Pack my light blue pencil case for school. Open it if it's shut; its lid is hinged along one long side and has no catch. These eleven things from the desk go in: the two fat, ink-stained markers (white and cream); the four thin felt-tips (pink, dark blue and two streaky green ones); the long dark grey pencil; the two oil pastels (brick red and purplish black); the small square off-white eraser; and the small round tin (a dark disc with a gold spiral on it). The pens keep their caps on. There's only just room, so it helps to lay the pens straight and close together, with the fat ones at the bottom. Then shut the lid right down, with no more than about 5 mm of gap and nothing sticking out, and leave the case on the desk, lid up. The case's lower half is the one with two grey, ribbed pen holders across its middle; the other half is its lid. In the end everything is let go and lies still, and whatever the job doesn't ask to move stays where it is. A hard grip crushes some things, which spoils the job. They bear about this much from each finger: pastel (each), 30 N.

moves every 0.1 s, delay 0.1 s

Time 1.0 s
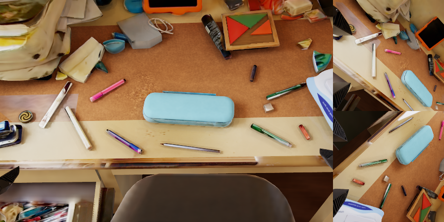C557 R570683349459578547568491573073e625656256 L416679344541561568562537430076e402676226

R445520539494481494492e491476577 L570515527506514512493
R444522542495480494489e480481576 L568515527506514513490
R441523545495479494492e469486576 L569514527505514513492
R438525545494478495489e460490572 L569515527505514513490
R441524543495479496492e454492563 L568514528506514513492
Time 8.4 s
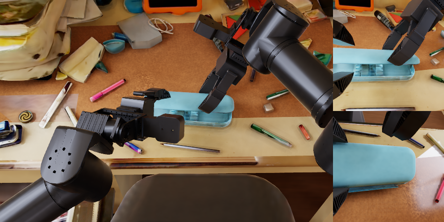C557 R511709387447579470510541591072e563641325 L489699381541567562492571430045e404674286

hold
R500500500500500500490 L500504504
L501507508
R500500500500500500504 L500509512
L501509513
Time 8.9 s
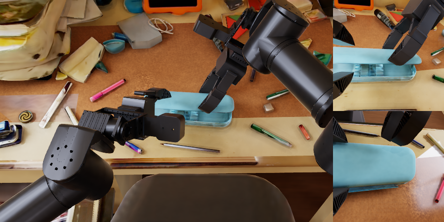C557 R511709387447579470510541591072e563641325 L490701383541567562492570429045e405675287

R501499500500500500514 L500504511
R501499500500500500508 L500499509
R506493503500500500507 L500497506
R512488504 L500498502
R534487504e529491500 L500498501
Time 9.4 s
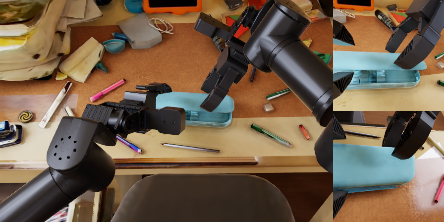C557 R512707388447579469509542590080e566640325 L490702387541566562493571430045e407675289

R551488501 L500497502499501501500
R561495503507496498487 L500495504497501501500
R555500503512492499487 L500492505495500500500
R537504509518485498484 L501488509493500501500
R520505515524479496490 L501485513491500501500
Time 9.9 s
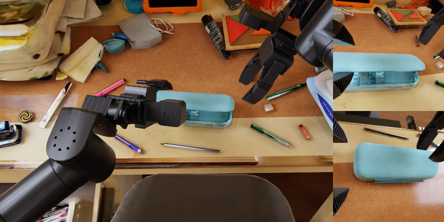C557 R538703390450583476502529596069e584637322 L491700388541571557491566425045e409673293

R508504518526476495488 L501483519489499501500
R509504519526476494492 L500483522487499502500
R508504520524475492489 L501484525488499502500
R508502520523475490492 L501487526489500501500
R508502521522475488489 L501492525489500501500
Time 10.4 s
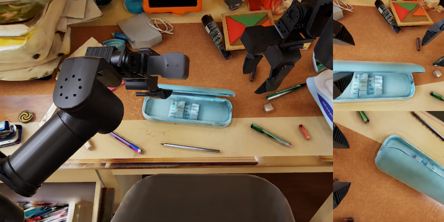C557 R543705401467595500459485590053e589636320 L492694397539583540490547412045e418664307

R508503521522474487492 L500495526489499502500
R508502522520474486489 L501498526491499502500
R509502521519475484492 L501500526494499501500
R508501521517476483490 L500504523495500501500
R507502518515476483493 L500506520495500501500
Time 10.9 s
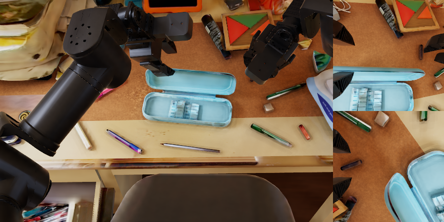C557 R548707414489595529415476546037e585631322 L493693411538589525489531406045e431653319

R504500513510484489494e495497502 L499505515496499501500
R503500506505492494500e499501500 L499504511
R497501502502497499500 L499503506
R497502498 L499501503e500491504
R499502498 L497494499e494492502
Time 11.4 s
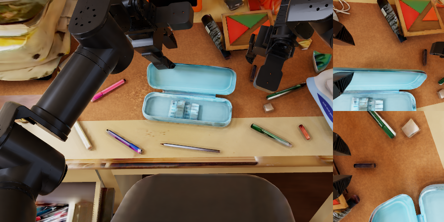C557 R550706418494592538406482530032e583629323 L494695415538590522489528405045e437648322

R500502499 L491489497
R500502499 L493487494
R500502499 L494486494
L495492496
L497497499
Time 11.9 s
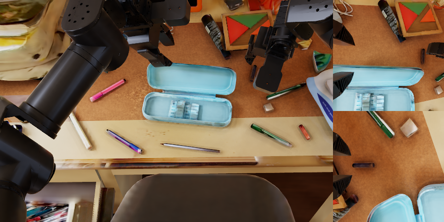C557 R549706418494592538406482529032e583630323 L492690413537590522489528405045e432647322

hold
hold
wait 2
R498504497500500500492 L492497498500502502500
R496508493500500500492 L487494497501504503500
R496518499499500500493 L466495493504512507500
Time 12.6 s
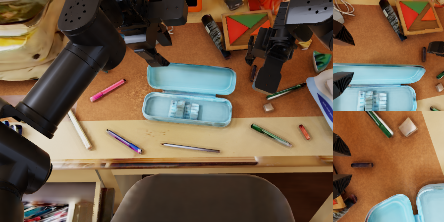C557 R549708416495592538406482530026e582631323 L488689412536591522486528405045e427646321

R497525507 L448498487506519511500
R500521507 L433500485506521514504
R504514504 L434501483506523514500
R503505502500501499493 L432500483506524514506
R501503500500500499493 L431500483505524514500
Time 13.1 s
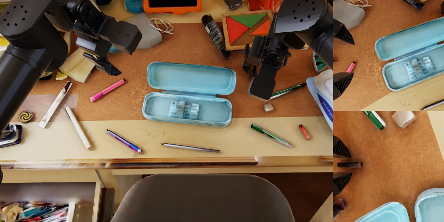C557 R548716419494593538406482530022e576633325 L460688405524595520447530421048e411642316

R500503499500500500486 L431499484503523514505
R501503498500500500489 L431499484502523513500
R500502498499500499493 L430499484502524513500
R500501498 L429499485502523513500
R500496498 L432499485501523513505
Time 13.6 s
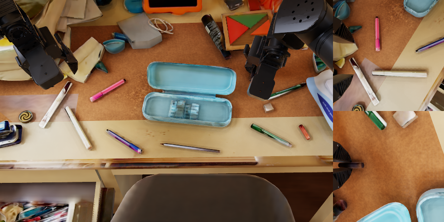C557 R548716420495592538406482530009e576633325 L425689396509598518411516456053e402633313

R500491498 L433498484500523512505
R500471500 L452502489499516508505
R499452502 L466506490498512506500e501480502
R498441504 L483518494499507504500
R497442502 L494528498
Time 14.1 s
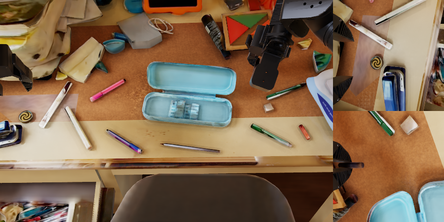C557 R549704418496593536406484531009e580629324 L399692391498598518401501486059e404622316

R487457493501498499500 L499535498
R476472484501496498500 L500534498
R459487470500494496500e513509495 L500522498
R450494462500493495500e507515496 L501513498
R442500456499492495500 L501505500
